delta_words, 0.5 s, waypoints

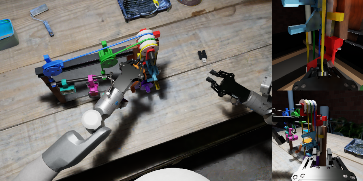R 262 781 379, -86 -17 49, 50 0 87, 23. L 15 726 415, 55 -1 83, -83 0 55, 4. Camera 1067, 0 92 39, 100 0 0

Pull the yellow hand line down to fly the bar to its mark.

R right 0 open 1 L down 43 tipaway 0 close 4
